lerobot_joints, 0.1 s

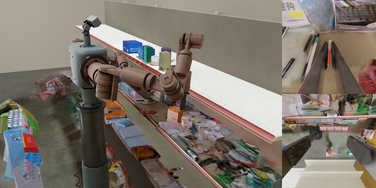R joints -9 34 54 -100 96 137 45, 336 -489 312, -2 0 -100, -1 -100 0, 82. L joints 8 76 22 -107 151 -85 72, 513 224 49, 72 6 -69, 3 -100 -5, 6. Camera -335 -1656 852, 35 87 -34, 93 -37 0
{"right_j1.pos": -8.7, "right_j2.pos": 34.1, "right_j3.pos": 54.1, "right_j4.pos": -100.3, "right_j5.pos": 95.6, "right_j6.pos": 137.5, "right_j7.pos": 45.3, "right_grip.pos": 100, "left_j1.pos": 8.2, "left_j2.pos": 75.8, "left_j3.pos": 21.5, "left_j4.pos": -107.1, "left_j5.pos": 150.7, "left_j6.pos": -84.9, "left_j7.pos": 71.7, "left_grip.pos": 7}

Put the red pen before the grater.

{"right_j1.pos": -8.7, "right_j2.pos": 34.1, "right_j3.pos": 54.1, "right_j4.pos": -100.3, "right_j5.pos": 95.6, "right_j6.pos": 137.5, "right_j7.pos": 45.3, "right_grip.pos": 100, "left_j1.pos": 9.5, "left_j2.pos": 79.6, "left_j3.pos": 19.9, "left_j4.pos": -106.0, "left_j5.pos": 150.1, "left_j6.pos": -87.2, "left_j7.pos": 73.6, "left_grip.pos": 0}
